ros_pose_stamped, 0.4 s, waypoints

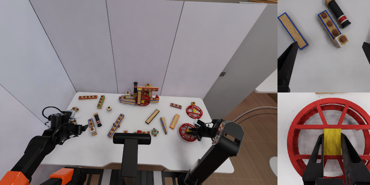R 279 -388 45, 38 59 -71, 83 -55 -1, 24. L 225 327 175, 69 -1 -72, -3 -100 -1, 97. Camera -100 -13 808, 70 -1 -72, 3 -100 4
right_pose: {position: {x: 0.2791, y: -0.3883, z: 0.0451}, orientation: {x: -0.816, y: -0.435, z: -0.333, w: 0.184}}
right_gripper: {position: 0.0236}
left_pose: {position: {x: 0.2247, y: 0.3269, z: 0.1747}, orientation: {x: 0.927, y: -0.013, z: 0.374, w: 0.002}}
left_gripper: {position: 0.0968}

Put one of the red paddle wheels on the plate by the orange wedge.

right_pose: {position: {x: 0.2788, y: -0.3882, z: 0.0379}, orientation: {x: -0.816, y: -0.435, z: -0.333, w: 0.186}}
right_gripper: {position: 0.0000}
left_pose: {position: {x: 0.2247, y: 0.3269, z: 0.1748}, orientation: {x: 0.927, y: -0.013, z: 0.374, w: 0.003}}
